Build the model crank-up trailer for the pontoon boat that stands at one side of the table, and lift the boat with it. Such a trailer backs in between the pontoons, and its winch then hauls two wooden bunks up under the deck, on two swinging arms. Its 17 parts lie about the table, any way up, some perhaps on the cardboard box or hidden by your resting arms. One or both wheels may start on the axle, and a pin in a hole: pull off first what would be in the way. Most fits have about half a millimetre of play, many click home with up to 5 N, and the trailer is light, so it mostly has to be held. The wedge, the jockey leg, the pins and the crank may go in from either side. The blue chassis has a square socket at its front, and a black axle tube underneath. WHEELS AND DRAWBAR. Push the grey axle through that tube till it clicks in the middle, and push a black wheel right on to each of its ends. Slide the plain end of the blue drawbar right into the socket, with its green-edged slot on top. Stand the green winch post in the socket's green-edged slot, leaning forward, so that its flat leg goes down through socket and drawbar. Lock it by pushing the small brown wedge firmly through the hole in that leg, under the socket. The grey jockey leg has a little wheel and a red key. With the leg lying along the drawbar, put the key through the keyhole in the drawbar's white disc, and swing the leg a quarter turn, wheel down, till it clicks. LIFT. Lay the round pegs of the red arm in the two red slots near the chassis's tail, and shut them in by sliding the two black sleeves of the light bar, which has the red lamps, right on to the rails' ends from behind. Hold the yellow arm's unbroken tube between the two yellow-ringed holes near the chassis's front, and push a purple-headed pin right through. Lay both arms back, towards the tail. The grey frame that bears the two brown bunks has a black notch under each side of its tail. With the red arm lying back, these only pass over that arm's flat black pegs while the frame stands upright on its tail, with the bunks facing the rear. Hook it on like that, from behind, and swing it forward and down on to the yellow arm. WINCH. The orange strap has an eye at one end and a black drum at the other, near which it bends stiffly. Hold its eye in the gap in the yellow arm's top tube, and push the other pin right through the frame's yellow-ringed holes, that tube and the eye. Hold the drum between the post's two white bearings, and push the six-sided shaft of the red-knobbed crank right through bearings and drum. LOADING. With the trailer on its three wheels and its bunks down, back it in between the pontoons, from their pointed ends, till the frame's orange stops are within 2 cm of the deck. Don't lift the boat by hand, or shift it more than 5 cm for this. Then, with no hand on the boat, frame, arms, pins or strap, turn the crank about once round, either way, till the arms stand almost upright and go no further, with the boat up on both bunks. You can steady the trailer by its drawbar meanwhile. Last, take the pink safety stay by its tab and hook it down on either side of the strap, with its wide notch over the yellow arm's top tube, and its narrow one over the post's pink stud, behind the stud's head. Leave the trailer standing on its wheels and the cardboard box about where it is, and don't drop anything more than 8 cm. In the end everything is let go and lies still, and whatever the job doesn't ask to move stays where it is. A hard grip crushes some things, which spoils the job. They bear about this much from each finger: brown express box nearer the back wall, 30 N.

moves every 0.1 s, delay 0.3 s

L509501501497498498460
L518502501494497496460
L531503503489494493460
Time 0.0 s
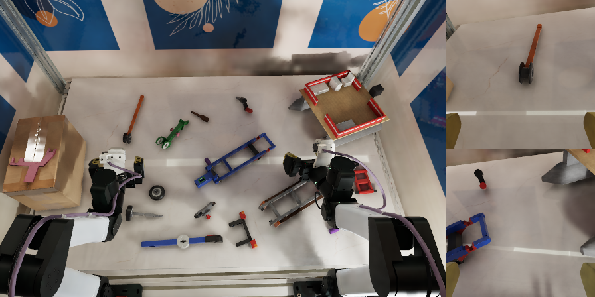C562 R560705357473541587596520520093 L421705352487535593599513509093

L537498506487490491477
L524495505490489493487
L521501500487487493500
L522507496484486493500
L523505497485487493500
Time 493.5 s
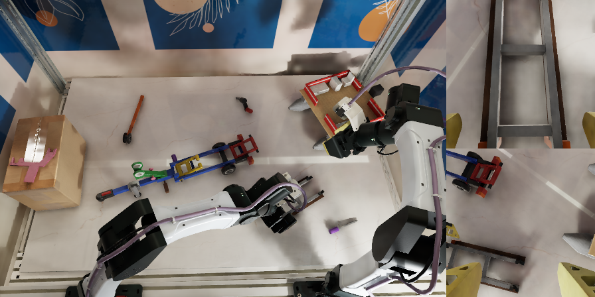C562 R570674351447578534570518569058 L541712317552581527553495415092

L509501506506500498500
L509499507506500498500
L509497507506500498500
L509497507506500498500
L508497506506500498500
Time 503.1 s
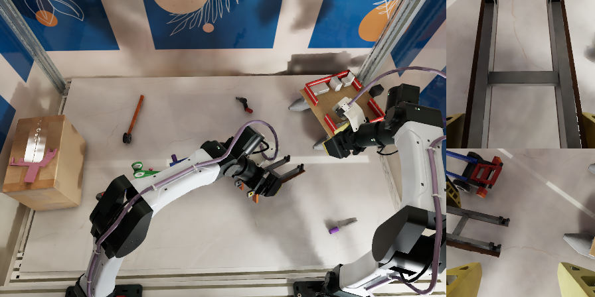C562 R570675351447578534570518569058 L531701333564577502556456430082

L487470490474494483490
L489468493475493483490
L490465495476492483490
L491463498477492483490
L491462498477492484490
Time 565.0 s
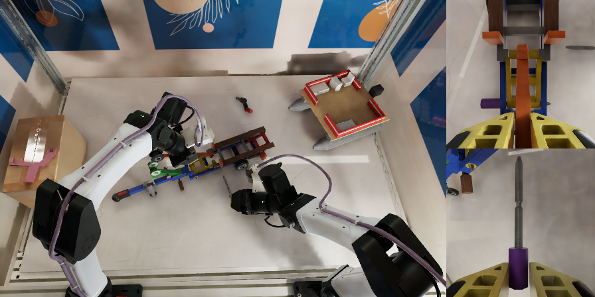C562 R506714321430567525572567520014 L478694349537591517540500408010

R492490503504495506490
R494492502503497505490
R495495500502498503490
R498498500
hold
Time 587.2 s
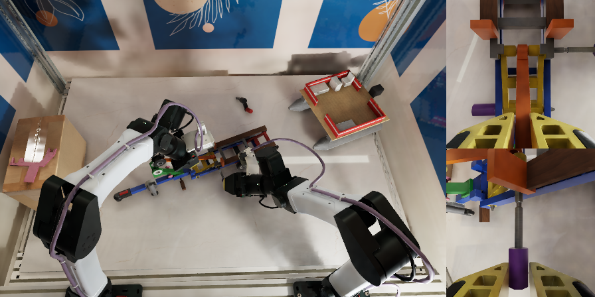C562 R501711333424561524565570528014 L479701349541590517540499408010

L500504499
L500504499
L500504499
L500504499
L500503499
L500502500
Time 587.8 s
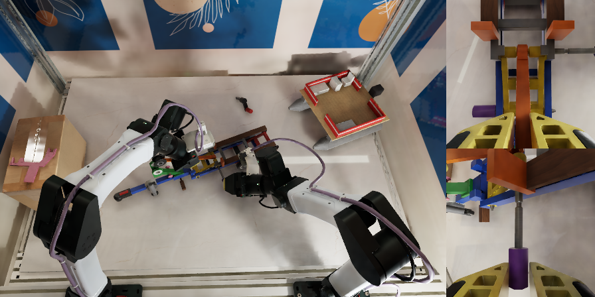C562 R501711333424561524565570528014 L479701349541589517540499408010

L499502500
L499502500
hold
hold
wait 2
R499500502
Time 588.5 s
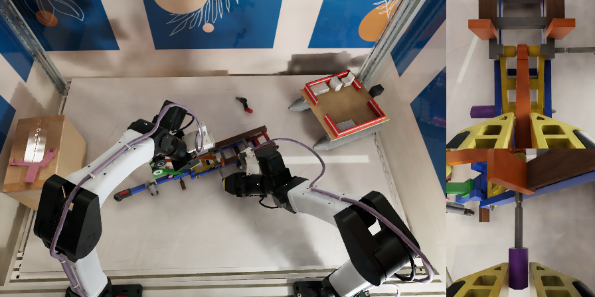C562 R501711333424561524565570528014 L479702349541590517540499408010

R499500504
R498500505
R497500507
R497500507
R497499507
R498500507
R498499506
R497500507
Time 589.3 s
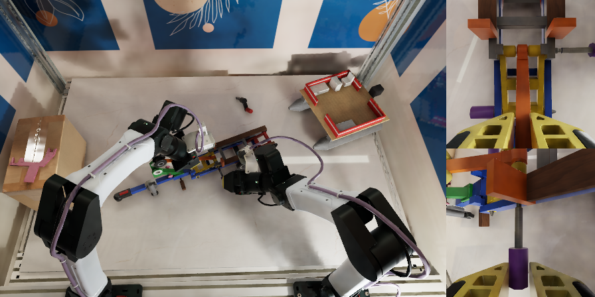C562 R500711335424560524565570528014 L479702349541590517540499408010

R497500507
R498500506
R499499503
hold
hold
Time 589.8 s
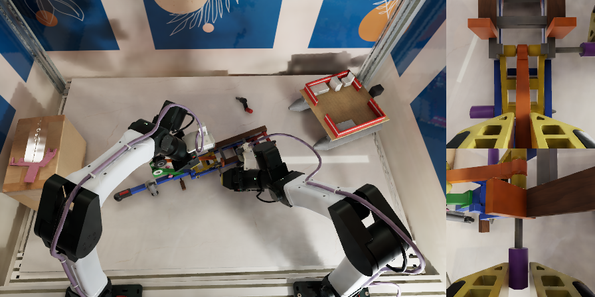C562 R499711337424560524565571528014 L479702349541590517540499408010

hold
hold
hold
hold
hold
hold
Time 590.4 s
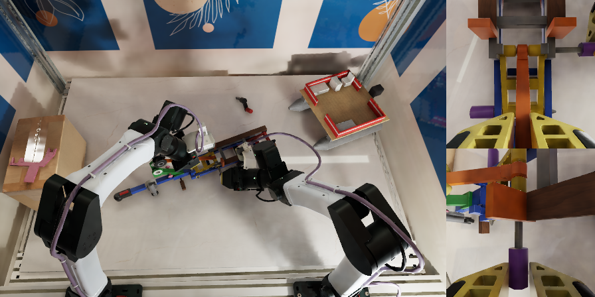C562 R499711337424561524565571528014 L479702349541590517540499408010

R499500504
R498500506502500500490
R497500508
R497500508
R497499509
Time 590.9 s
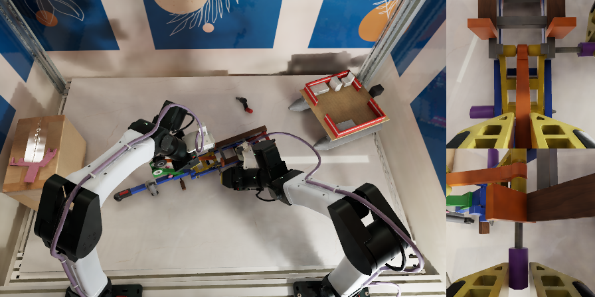C562 R498711337424561524565571528014 L479702349541590517540499408010

R497499508
R497499508
R497499508
R497499508
R497499508
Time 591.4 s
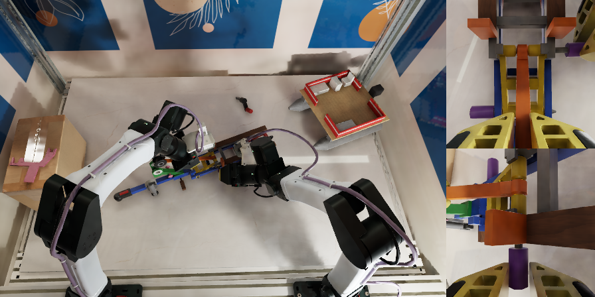C562 R497711340424561524565570528014 L479702349541590517540499408010

R497499508
R497499508
R498499505
R499499504
R499499504
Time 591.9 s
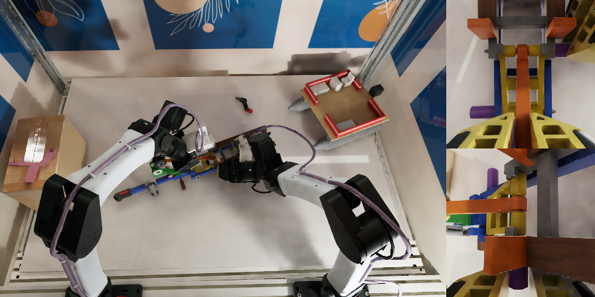C562 R496711343424561524565570528014 L479702349541590517540499408010

R499500504
R499500503
R499499504
R500500503
R500500503
R500499503
R500499503
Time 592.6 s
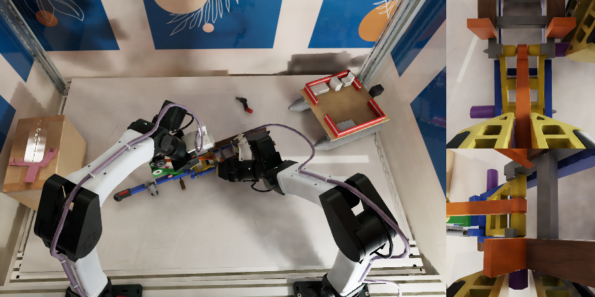C562 R496711344424561524565570528014 L479702349541590517540499408010

R500499503
R500499503
R500499503
R500500502
R500499502
R500499502
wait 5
R500499501500500501514
R500499501500500501512
R500499501500500501509
R500499497
R499498497
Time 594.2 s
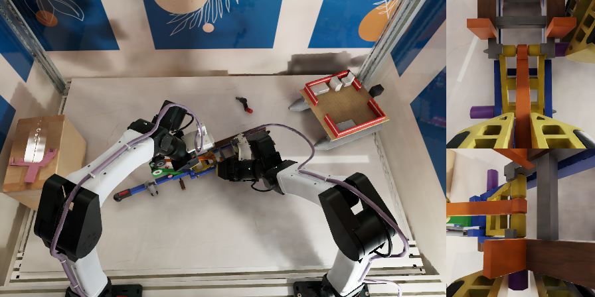C562 R496712344424560524565570529020 L479702349541590517540499408011

R500498497
R506493494
R512487492
R518483490
R523480487
R519485486
R511493485499497499500
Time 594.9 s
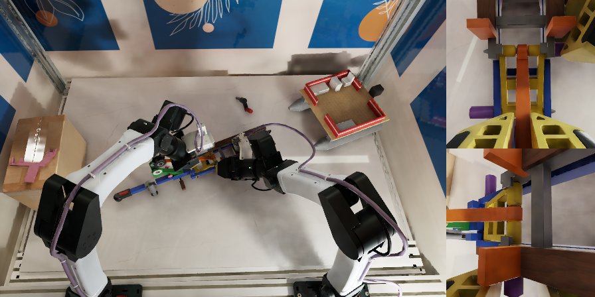C562 R497711345424560525565570528025 L479702349541590517540499408011

R505499485498496499500
R503502484497496499500
R503502484497496499500
R503502484497496499500
R503502485497497499500 L500500500501500501514
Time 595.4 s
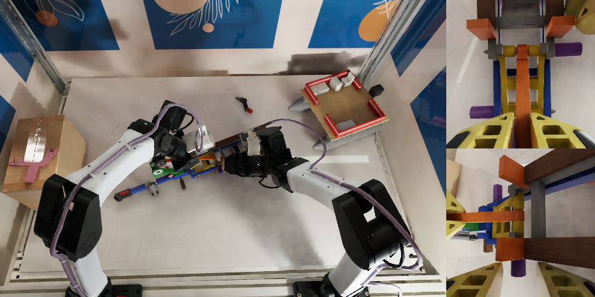C562 R501706346424559528565570528025 L479702349541589517540499408011

R502502488497497499500 L500500500501500501512
R501503492497498499500 L499500500501499501509
R500503495 L498500502
R500502498 L497500502
L497500502
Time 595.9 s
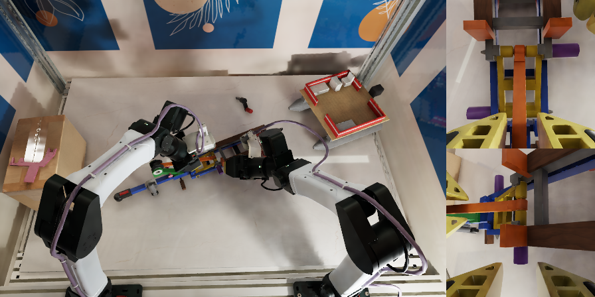C562 R502706343424560525565570529025 L480702349541590516539499408022

L497500502
L497499503
L494492503
L492487502
L491483501
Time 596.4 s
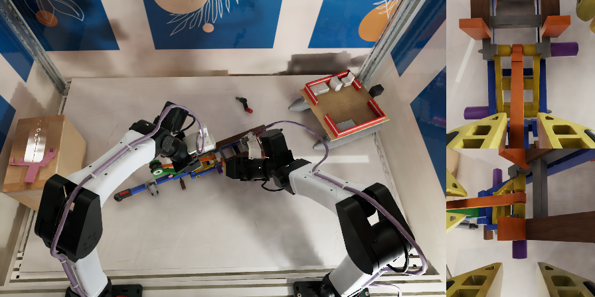C562 R502706342424561523565570528025 L480703348541590516539498408022

L492484500
L492485501
L492486503
L492484503
L493482504
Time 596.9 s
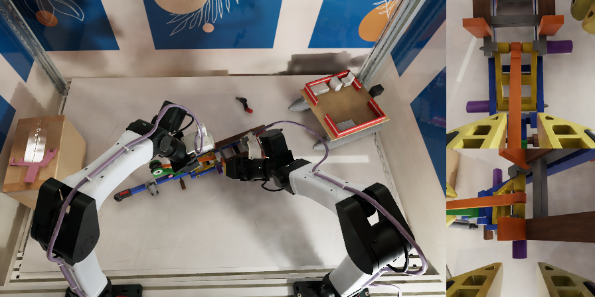C562 R502706342424561523565570528025 L479700347540590516539499408022

L493480504
L494481505
L496484505
L497487505
L498489505
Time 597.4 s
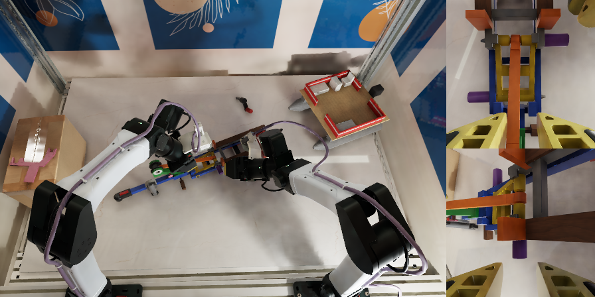C562 R502706342424561523565570528025 L477698346540590516540498409022

L498489506
L498489506
L498491506
L499495503
L500498500
